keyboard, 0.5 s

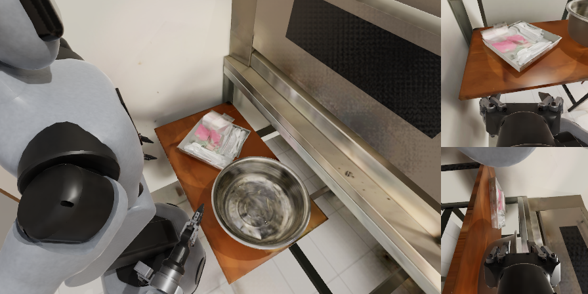R -55 686 273, 38 1 92, 6 -100 -1, 40. L -280 761 565, 67 71 23, 34 -1 -94, 90. Camera 807, 1 79 61, 100 -1 0

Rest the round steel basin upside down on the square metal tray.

R> a1 f6 w4 k1 l3 x1
